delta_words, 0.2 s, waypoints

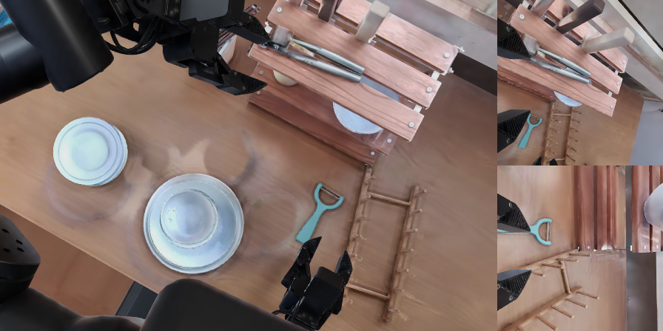R 149 1149 24, 36 67 65, 87 0 -49, 47. L 17 874 293, 67 74 -5, -9 2 -100, 63. Camera 1275, 0 99 16, 100 0 0

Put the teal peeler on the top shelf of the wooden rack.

R left 13 down 17 away 9 tipnear 1 tipleft 1 close 1 L left 18 down 7 near 11 tipnear 2 ccw 3 open 1
